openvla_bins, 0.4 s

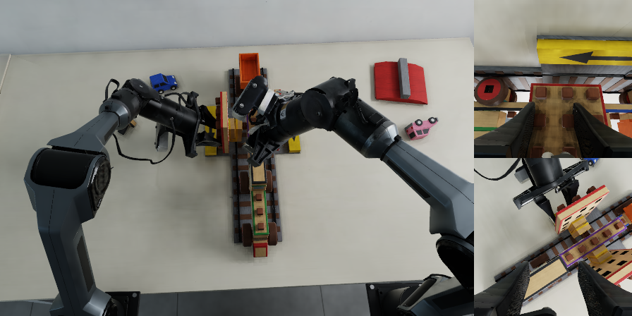R 38 -45 705, -43 16 89, 49 -79 38, 57. L -54 -58 855, 71 29 64, -3 -90 43, 45. Camera 827, 0 -43 -90

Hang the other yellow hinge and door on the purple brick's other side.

128 128 128 128 128 128 148 128 128 128 128 128 128 0
